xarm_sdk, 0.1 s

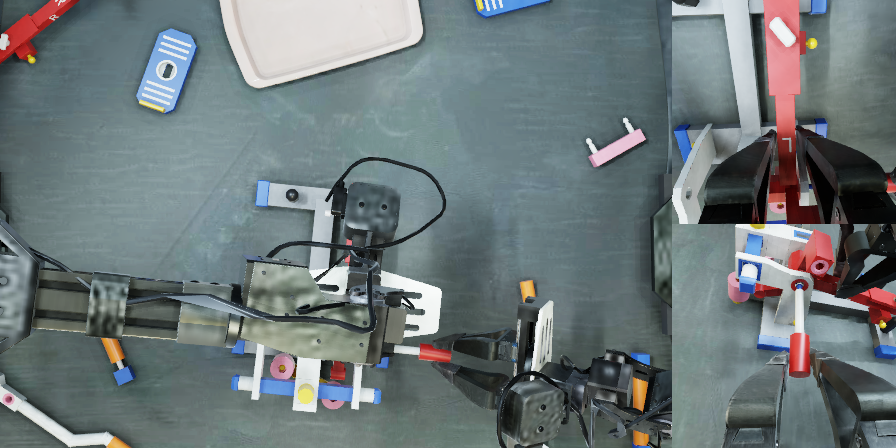R -107 -118 88, 13 87 -47, 98 -3 21, 15. L -47 -23 85, 8 -1 -100, -9 -100 0, 14. Camera 3 6 871, 3 -2 -100, 0 -100 2
right.set_servo_cartesian([-107.4, -118.2, 88.4, 155.7, -58.8, 109.2])
right.set_gripper_position(209)
left.set_servo_cartesian([-47.3, -23.2, 84.6, 179.9, -4.7, -5.0])
left.set_gripper_position(195)

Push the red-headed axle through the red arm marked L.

right.set_servo_cartesian([-106.8, -108.4, 90.3, 154.5, -58.9, 110.5])
right.set_gripper_position(0)
left.set_servo_cartesian([-47.1, -23.3, 84.6, 180.0, -4.7, -5.0])
left.set_gripper_position(0)
